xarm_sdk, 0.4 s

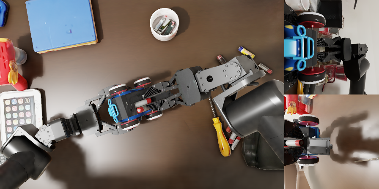R 297 6 126, -20 79 -58, -97 -24 0, 13. L 291 50 110, 25 -97 -3, -97 -25 0, 76. Camera 296 -28 857, 2 8 -100, -9 -99 -8
right.set_servo_cartesian([296.7, 6.2, 126.0, 179.7, 54.7, -76.5])
right.set_gripper_position(109)
left.set_servo_cartesian([291.3, 49.9, 110.4, -172.4, -88.2, -83.4])
left.set_gripper_position(614)

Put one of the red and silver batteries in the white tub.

right.set_servo_cartesian([299.1, -2.3, 133.9, 179.6, 54.5, -76.6])
right.set_gripper_position(0)
left.set_servo_cartesian([291.3, 49.9, 110.3, -173.2, -88.2, -82.6])
left.set_gripper_position(280)
